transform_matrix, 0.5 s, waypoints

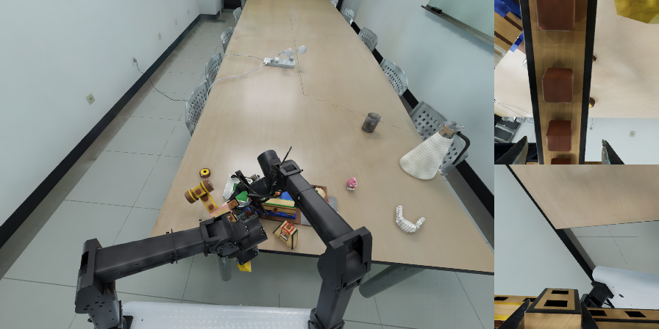R 327 -29 199, -4 74 -67, -60 -55 -58, 31. L 265 -26 179, 68 4 -73, -42 84 -34, 49. Camera -64 -69 820, 67 0 -74, 2 -100 2
right matrix: 0.797 -0.602 -0.040 0.327 -0.380 -0.553 0.742 -0.029 -0.469 -0.576 -0.670 0.199; gripper: 0.031
left matrix: -0.601 -0.418 0.681 0.265 -0.538 0.842 0.042 -0.026 -0.591 -0.341 -0.731 0.179; gripper: 0.049

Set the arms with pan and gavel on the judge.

right matrix: 0.796 -0.604 -0.040 0.327 -0.381 -0.552 0.742 -0.029 -0.470 -0.575 -0.670 0.199; gripper: 0.000
left matrix: -0.607 -0.415 0.678 0.265 -0.543 0.839 0.027 -0.028 -0.580 -0.352 -0.735 0.180; gripper: 0.050
